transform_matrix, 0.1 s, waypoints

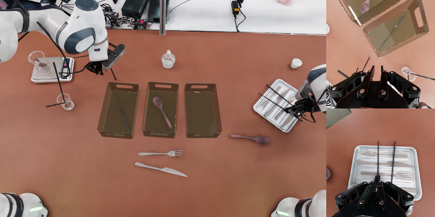R 466 -615 29, 22 26 -94, 76 -65 0, 6. L 581 269 158, 2 8 -100, -85 52 2, 25. Camera -5 5 961, 45 -1 -89, 1 -100 2
right matrix: 0.613 0.759 0.221 0.466 0.714 -0.651 0.256 -0.615 0.338 0.001 -0.941 0.029; gripper: 0.006
left matrix: -0.521 -0.853 0.023 0.581 -0.850 0.521 0.084 0.269 -0.084 0.024 -0.996 0.158; gripper: 0.025

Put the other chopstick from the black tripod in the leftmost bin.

right matrix: 0.605 0.763 0.227 0.465 0.720 -0.646 0.252 -0.612 0.339 0.011 -0.941 0.071; gripper: 0.000
left matrix: -0.202 -0.979 -0.025 0.628 -0.973 0.198 0.119 0.297 -0.111 0.048 -0.993 0.173
